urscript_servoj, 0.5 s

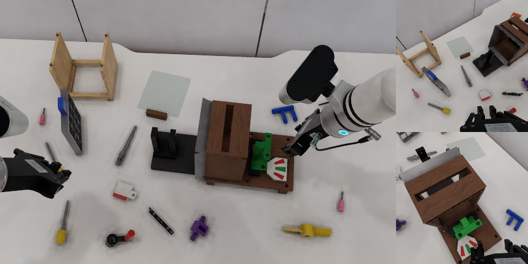R joints 63 87 -142 -61 -98 -53 167, 440 -114 86, 22 22 -95, 82 -57 6, 44. L joints -17 -42 132 114 -79 -31 -2, 325 273 177, 39 -28 -88, -58 -81 0, 16. Camera 94 51 776, 46 2 -89, 4 -100 0
servoj([1.0944, 1.5177, -2.4850, -1.0631, -1.7089, -0.9316, 2.9150]) # right
rq_move(74) # right
servoj([-0.2904, -0.7393, 2.2952, 1.9900, -1.3740, -0.5497, -0.0361]) # left
rq_move(189) # left

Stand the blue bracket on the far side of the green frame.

servoj([1.0457, 1.5440, -2.5226, -1.1204, -1.9905, -0.8002, 3.4722]) # right
rq_move(188) # left
